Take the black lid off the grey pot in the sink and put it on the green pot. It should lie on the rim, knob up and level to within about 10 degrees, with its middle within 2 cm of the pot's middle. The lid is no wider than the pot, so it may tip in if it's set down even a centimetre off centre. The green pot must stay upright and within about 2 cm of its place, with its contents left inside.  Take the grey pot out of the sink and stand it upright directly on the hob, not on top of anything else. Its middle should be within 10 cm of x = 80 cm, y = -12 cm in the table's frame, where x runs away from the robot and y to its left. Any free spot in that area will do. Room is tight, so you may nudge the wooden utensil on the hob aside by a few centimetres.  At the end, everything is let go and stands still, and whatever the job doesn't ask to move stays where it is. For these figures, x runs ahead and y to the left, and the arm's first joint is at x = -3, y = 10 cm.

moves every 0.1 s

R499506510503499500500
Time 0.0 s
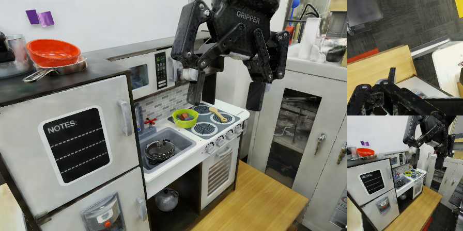C529 R514532308482592465412470465088e629470270

R498512520505499501500
R496519533508498501500
R495525541510497502500
R495525543510497502500
R496526545510497502500
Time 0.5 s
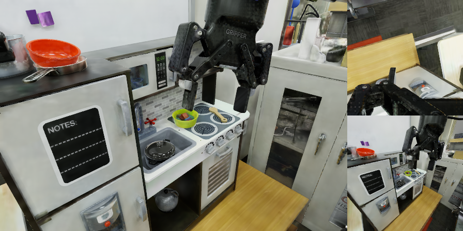C529 R512539318481595474413472460088e627470272

R496525546511497502500
R496525547512497502500
R498517534509497501500
R498518534508497501500
R497519537509497501500
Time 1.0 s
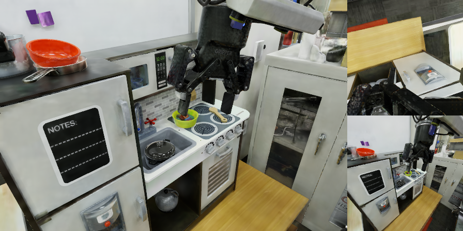C529 R511547332480597485415476454088e623469275

R497522544511497502500
R498518534509498501500
R498519535509498501500
R497519538510497501500
R497522544511496502500
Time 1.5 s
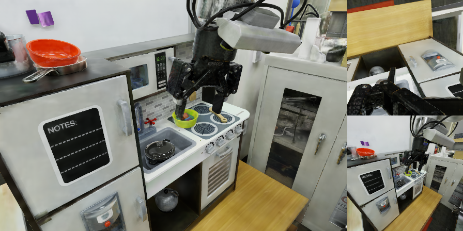C529 R509554344479598496416480449088e619469278

R498517534508497501500
R499519535508497501500
R498520538510497501500
R497522544511497502500
R498517534508498501500
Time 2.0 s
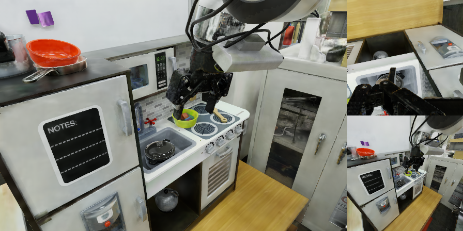C529 R508561357477597506418484445088e615469283

R498519535509497501500
R497519538510497501500
R496522543512497502500
R498517533508497501500
R497520534509497501500
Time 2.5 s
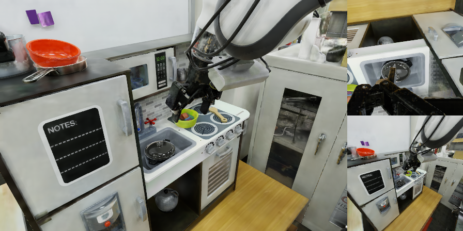C529 R507568368475596515420488442088e611470287

R496520537510497501500
R494523542512497502500
R496518532508498501500
R494521532508498501500
R492522535510497501500
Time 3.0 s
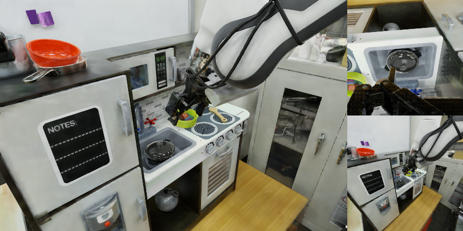C529 R505577380473593525422495437088e605472295

R489524540512497502500
R491519531508499502500
R488522531505500502500
R485522534504500502500
R482523540504501502500
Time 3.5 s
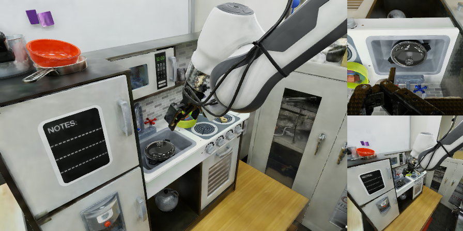C529 R502586390471590532425500434088e599475303

R485518534503501501500
R482522534
R480524535
R477526537
R481520531
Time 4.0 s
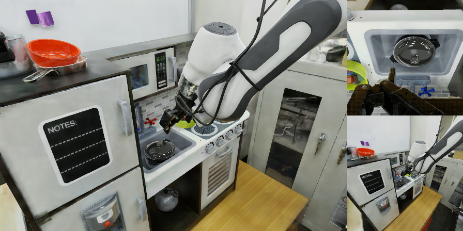C529 R498595399472590533425500434088e591481312

R481520529
R483518527
R484515525
R485513523
R486511521
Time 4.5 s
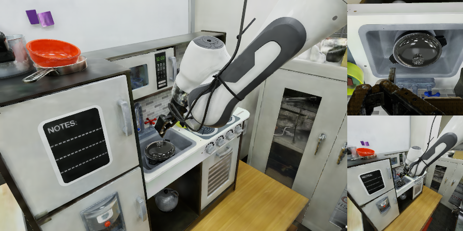C529 R493602406472590533424500435088e586487319

R488509519
R489507517
R490506515
R491505514
R492503512
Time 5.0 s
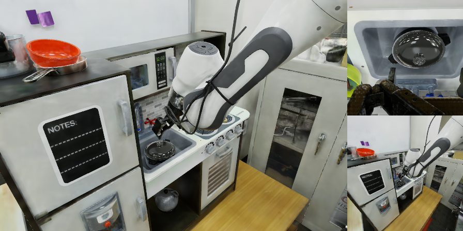C529 R491606408472590533424500435088e583491322

R493502512
R493503512
R493501512
R494501510
R495499509
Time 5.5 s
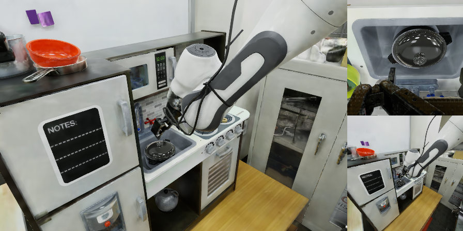C529 R490607410472590533424500435088e582492323

R496499509
R496498508
R496498508
R496499507
R497500505
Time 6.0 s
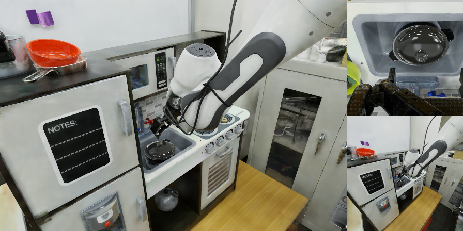C529 R489607411471589534424501434088e582493323

R498500502
hold
hold
hold
hold
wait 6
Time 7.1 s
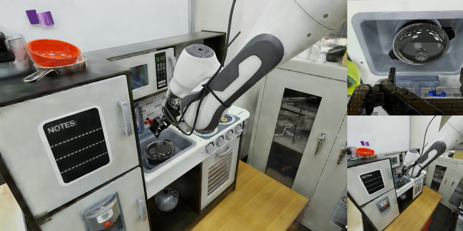C529 R489607412471589535424500435088e581494324

R496509503500500501487
R492518507500500501487
R487529512500500501470
R484535515501500501483
R483534516501500501484
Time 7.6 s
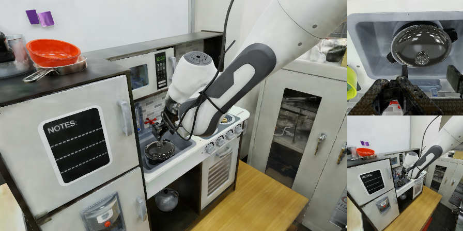C529 R487613414470589535424500435058e579497326

R484531516501500501494
R486525514501500501494
R488519513501501501494
R491514511
R492512509
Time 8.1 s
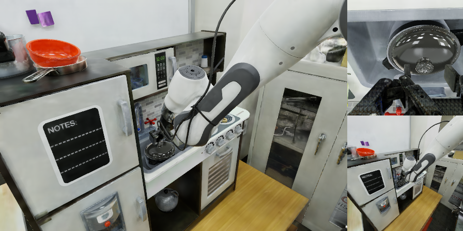C529 R483621417470589535424499435052e575505330

R493511508
R494511507
R495510507
R495510507
R495510506
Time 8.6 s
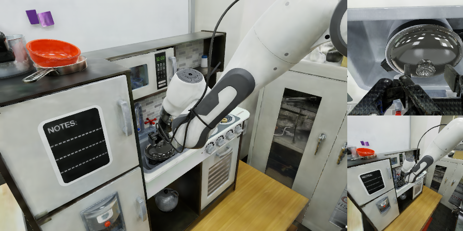C529 R482624418470589535424500435052e573507331

R496508505
R497506505
R497504504
R498503504
R498503503
R498503503
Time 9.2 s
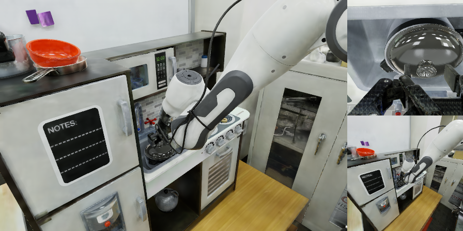C529 R482625419470588535424500435052e573509332

R498503503
R499503502
R499502501
hold
hold
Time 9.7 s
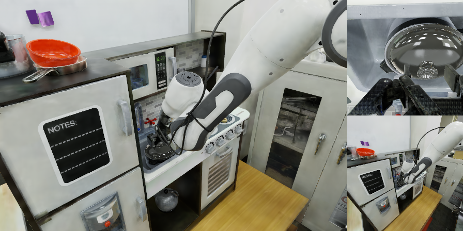C529 R481626419470588536424500435052e572510332

hold
hold
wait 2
R501499499500500500460
R501499499500500500460
R501499499500500500460
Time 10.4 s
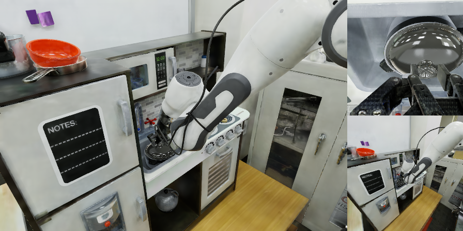C529 R481625420469588536424500435031e572510332

R501500499499500499468
R504504497499500498472
R504504497499500498472
R504504497499500498472
R504504497
R504504498
R504504498
R504504498
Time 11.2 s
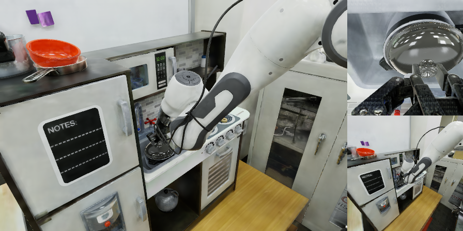C529 R480624420469588537424500435028e572509332

R504491498
R504479498
R508461506
R510444515
R515441526
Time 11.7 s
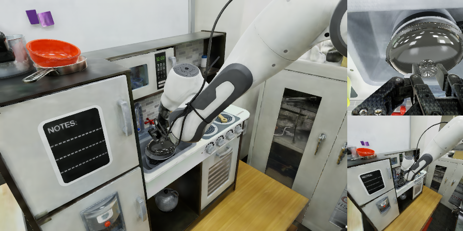C529 R483619422473590535423502437028e574507331

R519445534501498503490
R521455538501497503490
R514468530501497504490
R511476532501498504490
R509479535501498504490
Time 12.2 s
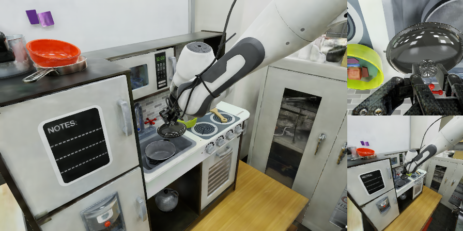C529 R493609433474590535423502437028e581502334

R510480541501498504490
R505481537502498504490
R504484540502498504490
R502488539502498505490
R500490538502497505490
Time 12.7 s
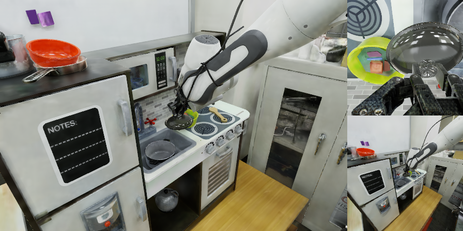C529 R501607443474590534423502437028e585504338

R499490537502497505490
R498489534503498505490
R496488530503498505490
R494488526503498505490
R494487523502498505490
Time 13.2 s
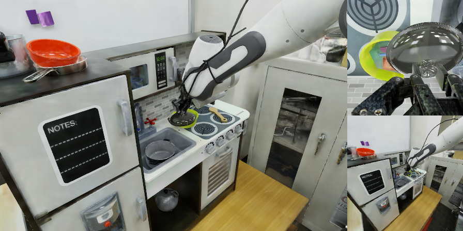C529 R504608450474590534423502436028e586507341

R494487522502498505490
R494486520502498505490
R494487521502498504490
R495487521503499504490
R494487519503499505490
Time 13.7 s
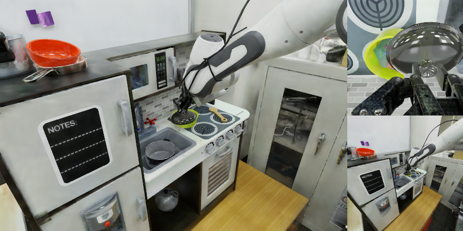C529 R505607452474590534423501436028e587509343

R493487517503499505490
R493487516503498505490
R492487515503498505490
R492487515503498505490
R492487514503498505490
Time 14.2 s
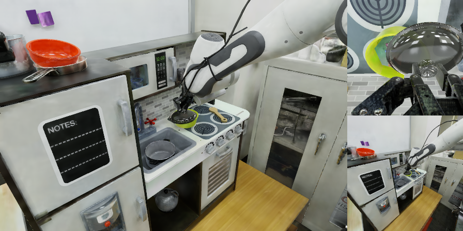C529 R505607453473590534423501436028e587509343

R493488513503499504490
R495493510502499503490
R496497506
R497500502
R498501499
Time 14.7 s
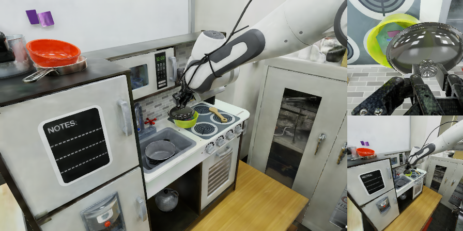C529 R503604457469588535424500435028e588511345

R499501498
hold
R501499498
R501499499
R501499499
R501499499
R501499499
R501499499
R501499499
R506500507501500500490
R510502515502500501490
R510502515
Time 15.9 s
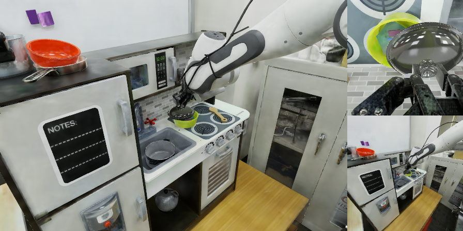C529 R504604458469588536424500435028e588511345

R512504520502501502490
R511505521502500503490
R508506520502500503490
R505509517502500503490
R502511514
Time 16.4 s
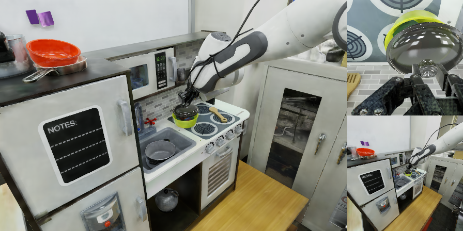C529 R509605463468587538424501435028e590513347

R499511511
R498509509
R497509507
R497509506
R497508505
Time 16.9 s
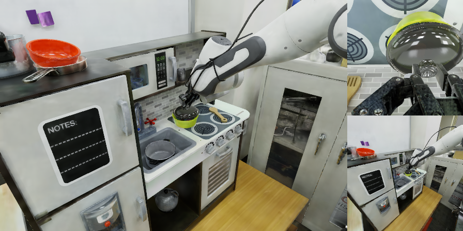C529 R509608465468586539424501435028e590515348

R497508505
R497507505
R497506505
R497504505
R497503505
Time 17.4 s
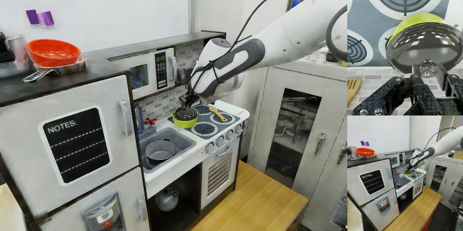C529 R509610465468586539424500435028e590516349

R497502504
R498502504
R498503504
R499503503
R500502502
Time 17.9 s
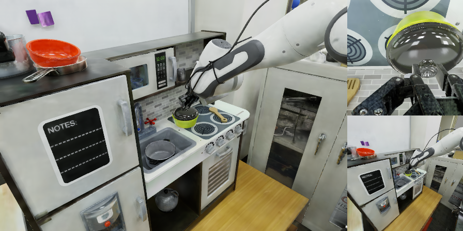C529 R508610466467586539424500435028e590518349

hold
hold
hold
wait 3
R500500499500500500522
R500500499500500500522
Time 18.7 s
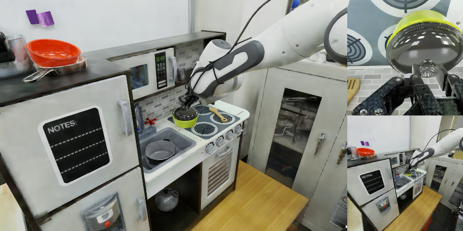C529 R508610466466586539424499435033e590518350

R500500499500500500522
R500500499500500500513
hold
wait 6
R504490495
R508481490
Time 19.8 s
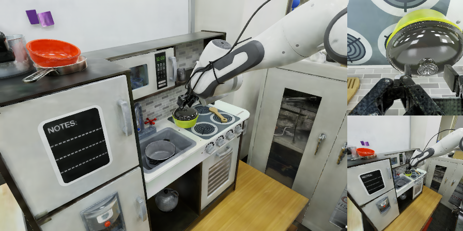C529 R508610466466585539424499435050e590517349

R511471477499501499500
R513464463497501498500
R509470450495503496500
R505480441494505495500
R502491438493506494500
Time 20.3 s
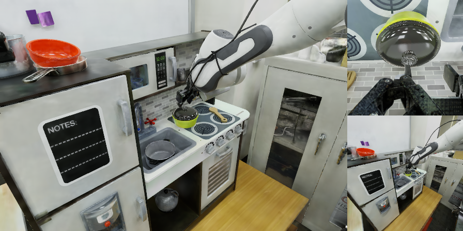C529 R506601456466586538424498435050e591507343

R501498438493507494500
R502500442494507493500
R504500446494508493500
R504501448494508492500
R503503449494508492500
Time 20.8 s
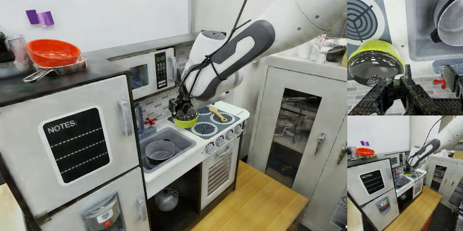C529 R501603436471590532420496440050e587499334

R503503453495508492500
R502508462496507492500
R503510472497507493500
R504511480498506493500
R506510487499505494500
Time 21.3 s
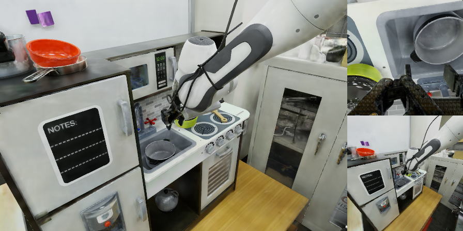C529 R496608424476593528417496444050e583497329

R506509493499504494500
R506509497500504495500
R505509500500504495500
R504510501500504495500
R503510502500504496500
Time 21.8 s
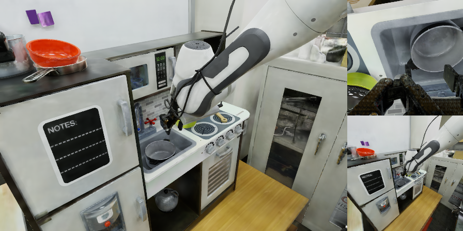C529 R496611420479594526416497445050e581497329

R502509503501504496500
R501508505501504496500
R502505506501503496500
R502502507502503496500
R502500508502503496500
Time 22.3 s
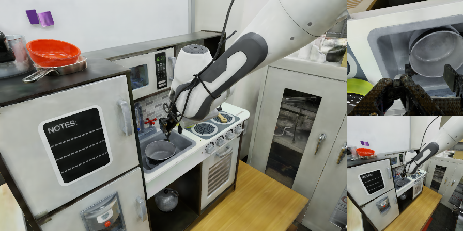C529 R495614419480595526416497446050e580498329

R502499509502503497500
R502499509502503497500
R503500509502503497500
R502500507501502497500
R501501504
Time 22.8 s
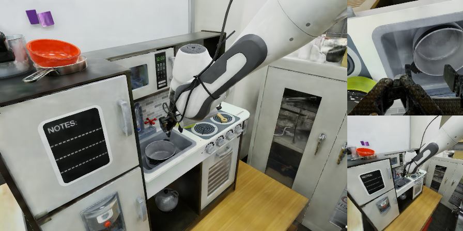C529 R496613421483595527415500448050e580499329

R500501502
hold
hold
hold
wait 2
R500508503500499500494
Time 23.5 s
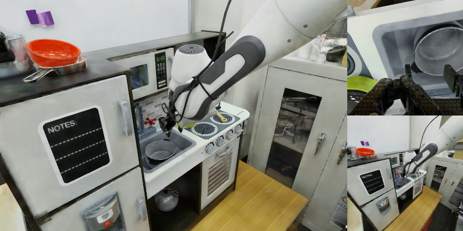C529 R496614421483595528415500448050e579500330

R500517507500499500495
R500530512500498500492
R498539517500497501500
R497533517501496501500
R494531518501496502500
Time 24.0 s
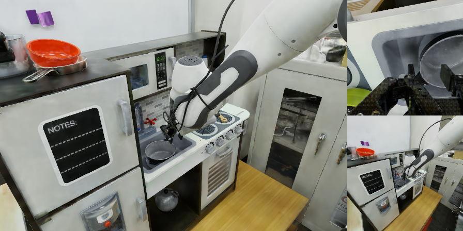C529 R497624423485595526415501448041e577506333

R494527517501496502500
R493521515501497502500
R493518513502497503495
R493515511502497503494
R494513510502497503495
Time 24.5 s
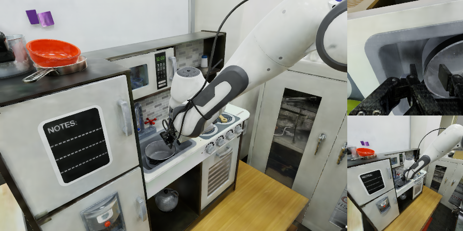C529 R495632426485595526415501447036e574513336

R496510509501497502500
R496508509501497502500
R496508509501497502500
R497508508501497502500
R497508507501498502500
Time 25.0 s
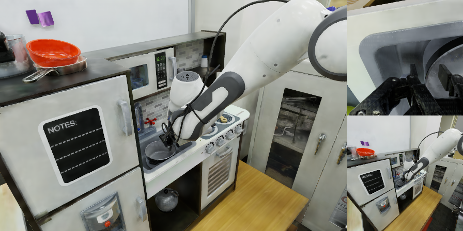C529 R495636428485595526415501447036e573516338

R497507507501498502500
R498504506501498502500
R498502506501498502500
R498500505501498502500
R498499505501498502500
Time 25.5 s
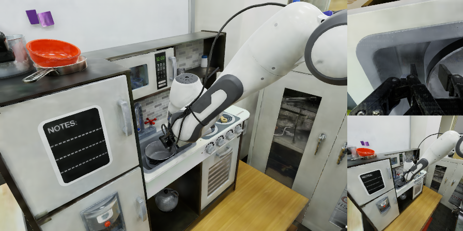C529 R494637428485595526415501447036e573518338

R499499504501498502500
R499500504501498502500
R499500504501498502500
R499501502
hold
R499500498
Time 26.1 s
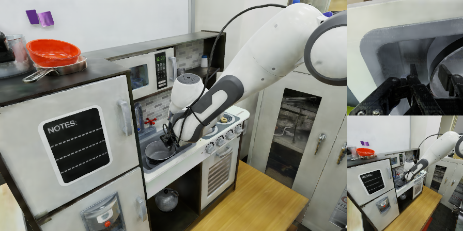C529 R494637430483595528416501445036e573518339

R498500497
R498499497
R499499498
hold
hold
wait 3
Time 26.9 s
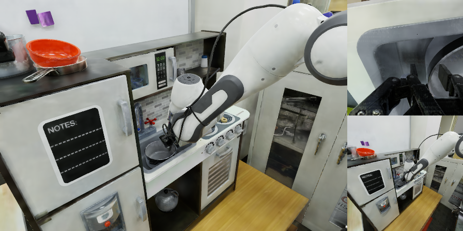C529 R494637430482595527416500445036e574518339

hold
R501499499500500500465
R501499499500500500465
R501499499500500500467
R501499499500500500483
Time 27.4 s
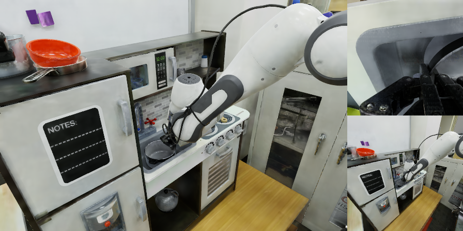C529 R494637430482595527416500445007e574518339

R501500499500500500494
R501500499500500500494
R501500499500500500494
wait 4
R501488499
R501476499
R501455500
R502438499
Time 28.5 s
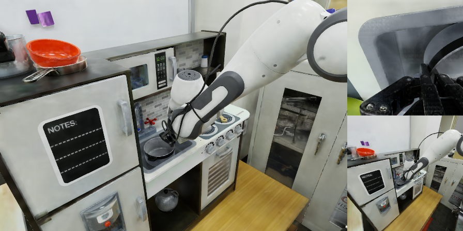C529 R493632431481594528416500445006e575515338

R516432500
R530434501
R544454502498500498494
R552474503497500498494
R554490503497500498494
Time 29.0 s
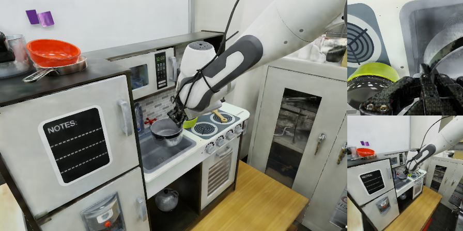C529 R504614435481594528417500445007e582503335

R540498500
R537498502
R535496504
R539493506
R532492505
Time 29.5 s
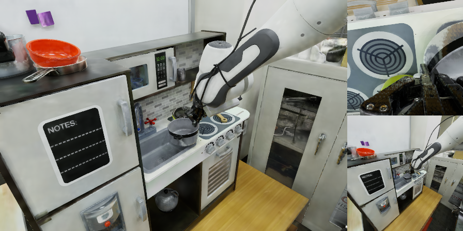C529 R519615438483595526417500445007e589499336

R534491506
R536490507
R540490509
R532491507
R533491510
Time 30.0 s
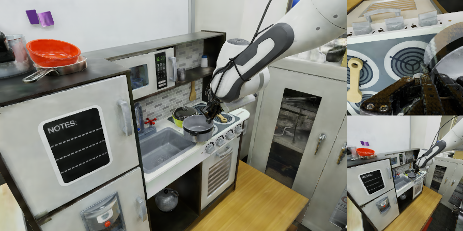C529 R534615442483595526417500445006e596497337

R532492513
R535492517
R528492514
R524493517
R518494519
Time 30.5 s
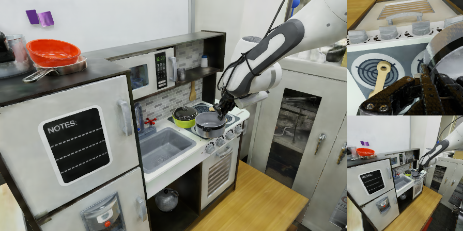C529 R545614447483595527417500445006e601496339

R514494520
R511495521
R507496522
R503499522
R499501521
